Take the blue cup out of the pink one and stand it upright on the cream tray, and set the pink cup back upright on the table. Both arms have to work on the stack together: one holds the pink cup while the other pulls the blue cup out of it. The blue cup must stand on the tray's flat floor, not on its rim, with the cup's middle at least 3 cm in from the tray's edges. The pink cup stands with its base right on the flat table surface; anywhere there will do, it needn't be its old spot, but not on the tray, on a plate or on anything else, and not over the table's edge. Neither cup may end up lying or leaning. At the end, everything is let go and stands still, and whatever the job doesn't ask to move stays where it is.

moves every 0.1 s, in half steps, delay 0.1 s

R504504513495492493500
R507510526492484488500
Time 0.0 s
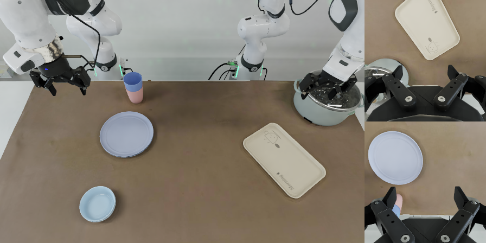C556 R417646373499600505400499495088e403591488 L615652378501600506400501501088e605592493

R512518545486472479500
R515522564481466472500
R514526580477462469500
R512528588475460469500
R514532590473460469500
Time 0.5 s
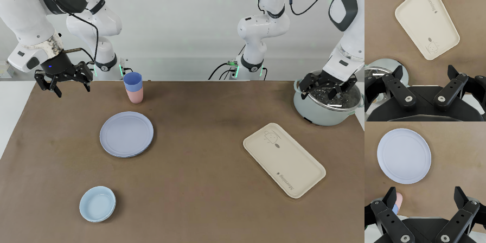C556 R419649378511599499403511477088e402589498 L615652378501600506400501501088e605592493

R514536588473460469500
R515538584474460467500
R516540580474460467500
R516540576474460467500
R519542575474460467500
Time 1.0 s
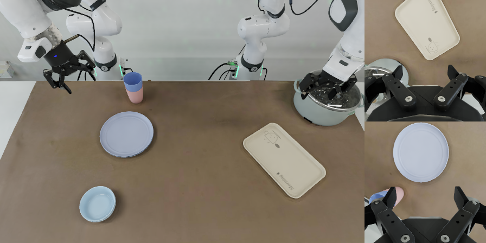C556 R421655391531595492416523451088e399589516 L615652378501600506400501501088e605592493

R519542573474460467500
R519540573474460467500
R517540570472460466500
R518540568472462466500
R518540566472462466500
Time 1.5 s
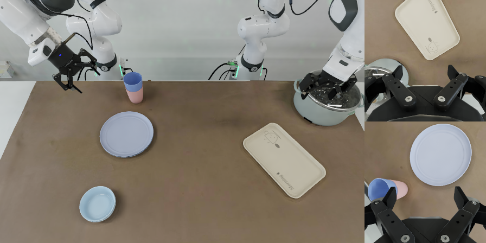C556 R423664402551586491437530428088e393592526 L615652378501600506400501501088e605592493

R521540565472462466500
R521540563472462466500
R521540561472462466500
R522540559474462465500
R522540559474462465500
